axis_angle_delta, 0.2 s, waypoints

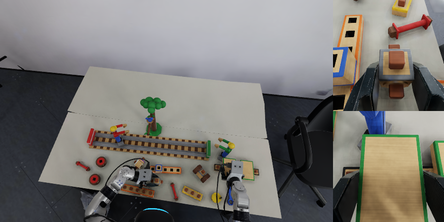R 332 -322 51, 73 -3 -68, -4 -100 0, 63. L 242 29 34, -3 -86 -50, -100 3 1, 31. Camera 49 -21 1073, 49 3 -87, 9 -100 1

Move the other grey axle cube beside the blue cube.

right position: 0.5 0.1 -0.6; rotation: -0.53 -0.10 0.84 0.7; gripper: 2.2
left position: 0.0 0.0 0.0; gripper: 0.0
